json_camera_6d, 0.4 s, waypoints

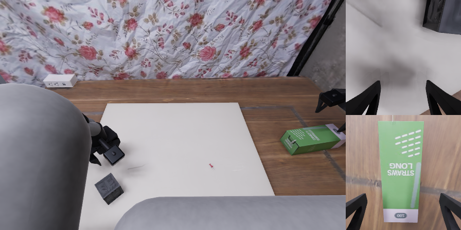R 527 15 574, -18 71 68, -19 -70 69, 88. L -220 139 568, 5 74 67, -66 53 -53, 55. Base. Camera 557, 0 -70 -72
{"right": {"position": [0.527, 0.015, 0.574], "rotation": [-0.966, 0.006, -0.259, -0.189, -0.700, 0.688], "gripper": 0.088}, "left": {"position": [-0.220, 0.139, 0.568], "rotation": [0.752, 0.415, -0.513, -0.658, 0.530, -0.535], "gripper": 0.055}, "base": [0.000, 0.000, 0.000]}

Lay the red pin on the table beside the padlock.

{"right": {"position": [0.527, 0.015, 0.574], "rotation": [-0.966, 0.006, -0.259, -0.189, -0.701, 0.688], "gripper": 0.090}, "left": {"position": [-0.113, 0.141, 0.571], "rotation": [0.699, 0.429, -0.572, -0.712, 0.489, -0.504], "gripper": 0.046}, "base": [0.000, 0.000, 0.000]}
